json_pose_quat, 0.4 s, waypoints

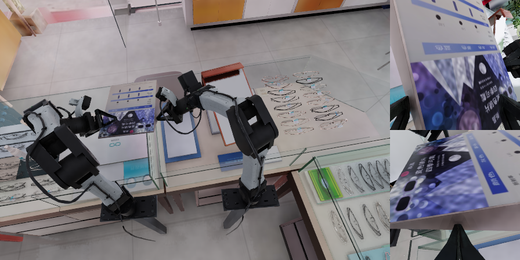R 302 90 354, -10 88 -47, 94 -7 -34, 0. L 287 285 375, 41 -69 -60, -16 -70 69, 98. Camera -177 -27 1090, 49 -2 -87, -8 -100 -2
{"right": {"position": [0.302, 0.090, 0.354], "rotation": [0.446, -0.684, -0.515, -0.262], "gripper": 0.000}, "left": {"position": [0.287, 0.285, 0.375], "rotation": [0.387, 0.893, 0.007, 0.229], "gripper": 0.098}}

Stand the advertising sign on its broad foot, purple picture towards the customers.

{"right": {"position": [0.322, 0.097, 0.383], "rotation": [0.490, -0.732, -0.432, -0.192]}, "left": {"position": [0.330, 0.279, 0.415], "rotation": [0.455, 0.861, 0.159, 0.159]}}
